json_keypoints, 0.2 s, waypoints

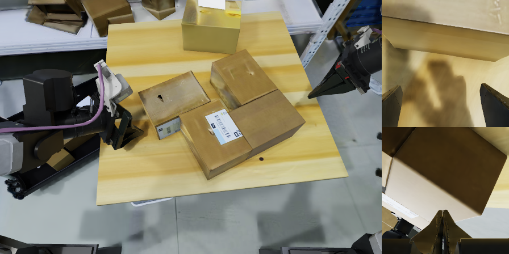R 354 -274 121, 8 50 -86, -56 -69 -45, 0. L 312 146 47, 48 -69 -53, -80 -60 5, 63. Camera 57 -1 548, 44 1 -90, 1 -100 0
{"right": {"points": [345.0, -334.0, 224.4, 360.0, -267.1, 125.4, 348.8, -281.0, 116.4]}, "left": {"points": [254.2, 228.9, 111.3, 279.1, 120.9, 49.4, 345.5, 170.5, 45.1]}}

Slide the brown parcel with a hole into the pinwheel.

{"right": {"points": [345.0, -334.0, 224.2, 360.0, -267.1, 125.2, 348.8, -281.0, 116.1]}, "left": {"points": [261.6, 222.0, 113.9, 280.5, 110.1, 56.7, 351.5, 154.6, 54.5]}}
